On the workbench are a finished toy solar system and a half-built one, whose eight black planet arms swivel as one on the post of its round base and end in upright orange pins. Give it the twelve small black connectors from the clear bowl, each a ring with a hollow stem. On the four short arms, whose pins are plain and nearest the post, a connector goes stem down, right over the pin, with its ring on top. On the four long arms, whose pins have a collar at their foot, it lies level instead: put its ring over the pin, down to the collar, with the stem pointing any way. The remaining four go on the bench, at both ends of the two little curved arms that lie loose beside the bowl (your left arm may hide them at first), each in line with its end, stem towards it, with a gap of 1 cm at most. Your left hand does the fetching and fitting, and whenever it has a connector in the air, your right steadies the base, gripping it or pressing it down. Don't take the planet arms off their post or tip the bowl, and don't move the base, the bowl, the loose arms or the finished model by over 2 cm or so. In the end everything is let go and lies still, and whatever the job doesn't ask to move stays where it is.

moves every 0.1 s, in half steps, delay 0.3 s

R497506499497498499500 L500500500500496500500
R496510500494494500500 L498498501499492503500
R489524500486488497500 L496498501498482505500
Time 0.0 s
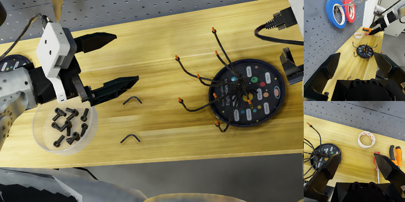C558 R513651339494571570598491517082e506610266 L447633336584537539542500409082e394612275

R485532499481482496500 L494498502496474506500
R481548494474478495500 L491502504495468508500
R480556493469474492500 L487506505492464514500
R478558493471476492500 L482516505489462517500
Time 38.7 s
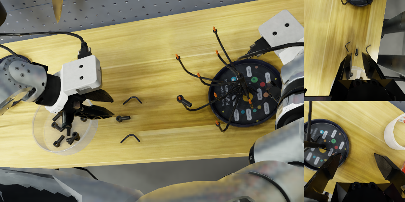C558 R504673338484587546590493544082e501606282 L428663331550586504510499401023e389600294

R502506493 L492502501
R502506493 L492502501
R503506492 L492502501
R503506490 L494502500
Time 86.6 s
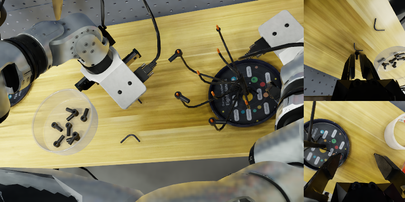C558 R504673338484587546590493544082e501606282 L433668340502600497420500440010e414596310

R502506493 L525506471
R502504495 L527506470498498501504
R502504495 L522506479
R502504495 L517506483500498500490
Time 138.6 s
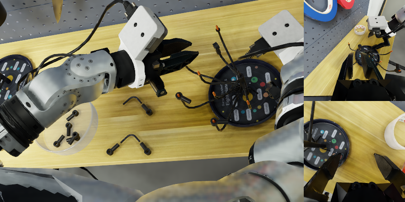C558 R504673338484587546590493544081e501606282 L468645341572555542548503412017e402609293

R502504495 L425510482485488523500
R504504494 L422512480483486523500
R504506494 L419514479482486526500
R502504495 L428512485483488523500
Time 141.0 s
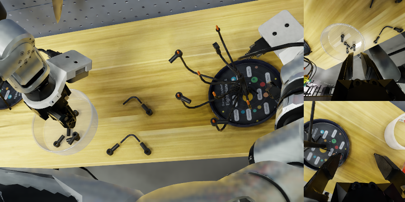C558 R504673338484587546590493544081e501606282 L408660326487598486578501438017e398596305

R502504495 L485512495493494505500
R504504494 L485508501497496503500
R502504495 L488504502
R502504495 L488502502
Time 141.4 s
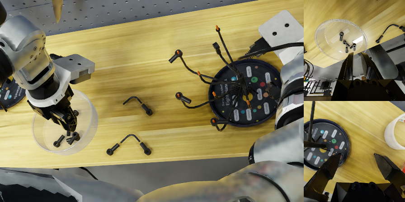C558 R504673338484587546590493544081e501606282 L407663325486597478581498441017e402595308

R502504495 L491500504
R502504495 L491498504
R502504495 L490498502
R502504495 L491498504
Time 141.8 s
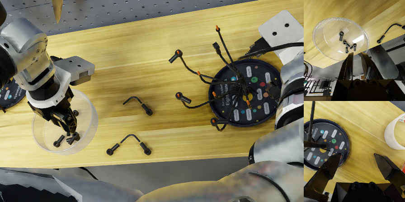C558 R504673338484587546590493544081e501606282 L407664325487596477581497441017e402595308

R502504495 L493498503
R502504495 L492500501
R502504493 L497500499
R504504494
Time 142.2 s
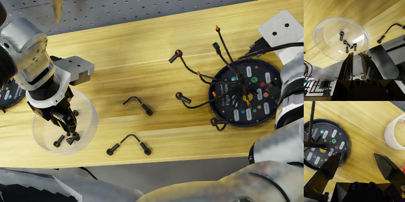C558 R504673338484587546590493544081e501606282 L406664325486596478581498442017e402595308

R502504495 L498500501504500499500
R502506495 L500500500507500495500
R504506494 L504500500515502488500
R504504494 L510498503523502483500
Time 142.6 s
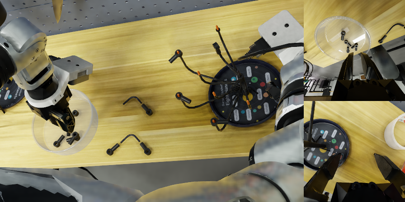C558 R504673338484587546590493544081e501606282 L406664325485596478581499442017e402595308

R502504495 L512496508531504475500
R502504495 L522494517537506469500
R502504495 L523492521541506467500
R502504495 L524490523541506467500
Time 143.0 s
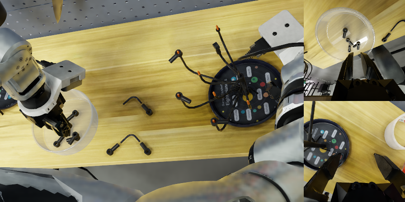C558 R504673338484587546589493544081e501606282 L404664324489598486581500441017e395596303

R503504492 L522488524541506467500
R502504495 L521486526541506467500
R502504495 L518486530543506467500
R504506494 L515484535544506468500
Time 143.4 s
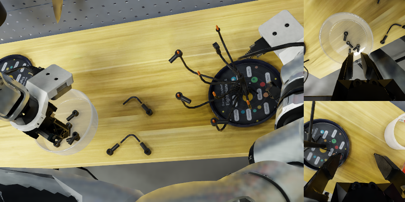C558 R504673338484587546590493544081e501606282 L404665324505600506580500439017e385596293

R502506495 L509484541542508469500
R502504495 L504484545539510472500
R504504494 L497486537529506480500
R502504495 L494492530519504488500
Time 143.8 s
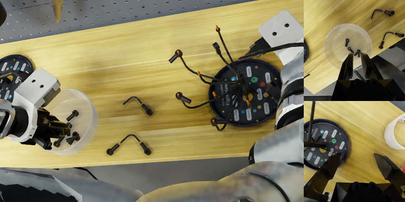C558 R504673338484587546589493544081e501606282 L405664327522594527578499438017e379595285

R502504495 L498494524513504489500
R504504494 L493498522512504491500
R502504495 L494498519510504492500
R502504495 L494502517508504493500
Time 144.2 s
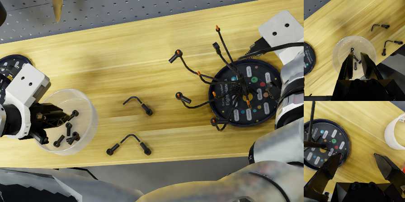C558 R504673338484587546590493544081e501606282 L405663334534585540575501434017e378595283

R504504494 L496504517505504492500
R502504495 L495506508502502495500
R502504495 L494506502
R504504494 L497504499
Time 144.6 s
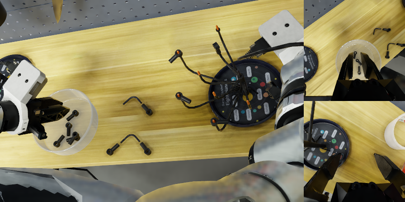C558 R504673338484587546590493544081e501606282 L405663337540581543573500432017e380597283

R504504494
R502504495
R502504495
R502504495
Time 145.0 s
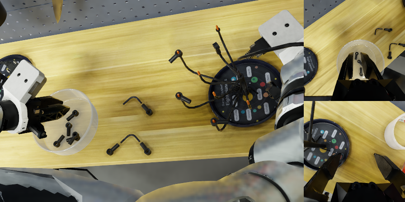C558 R504673338484587546590493544081e501606282 L404664337540581543573500432017e380598284

R502504495
R502504495
R502504495
R504504494
R502504495
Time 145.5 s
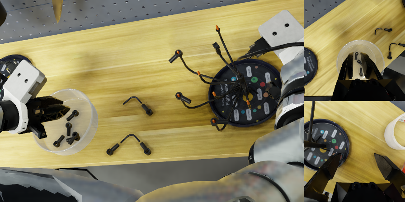C558 R504673338484587546590493544081e501606282 L404664337540581543573500432017e381598284

R502504495 L502504499499502498507
R502504495 L502510499499502498507
R502504495 L500522500
R502504495 L497532499
R502504495 L495536498
R502504495 L493534498
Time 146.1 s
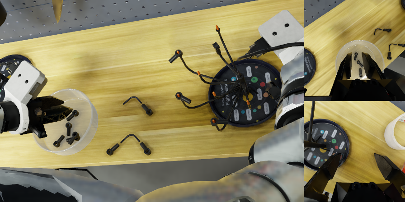C558 R504673338484587546590493544081e501606282 L405666337542580543573498432024e382599284

R502504495 L493526498
R502504495 L497520497
R502504495 L497514497
R502504495 L499510498
